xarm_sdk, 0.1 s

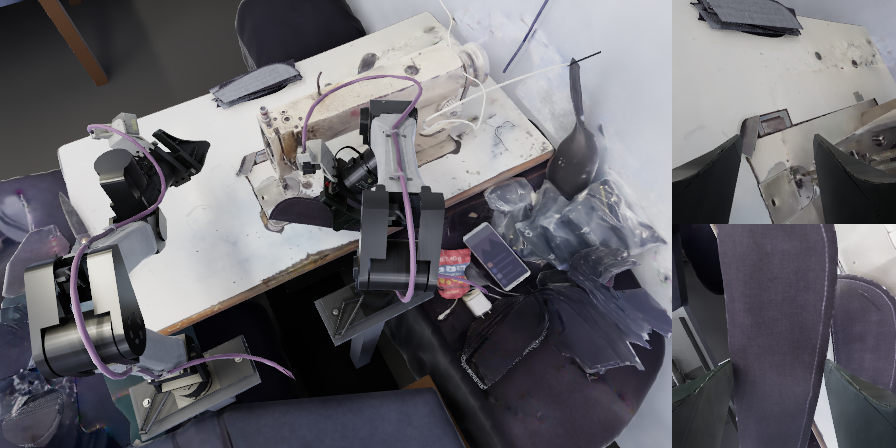R 153 -177 115, 16 65 -74, 88 -43 -19, 63. L 384 22 159, 78 -60 -18, -38 -68 63, 50. Camera -203 -9 857, 40 -19 -90, -44 -90 -1
right.set_servo_cartesian([153.1, -177.5, 114.9, -165.7, -39.8, 54.4])
right.set_gripper_position(617)
left.set_servo_cartesian([384.5, 22.1, 158.6, 105.8, -49.4, 40.2])
left.set_gripper_position(488)

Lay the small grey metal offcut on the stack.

right.set_servo_cartesian([162.7, -208.7, 92.8, -174.3, -35.8, 63.4])
right.set_gripper_position(388)
left.set_servo_cartesian([390.5, 9.8, 148.2, 111.7, -55.5, 30.9])
left.set_gripper_position(479)
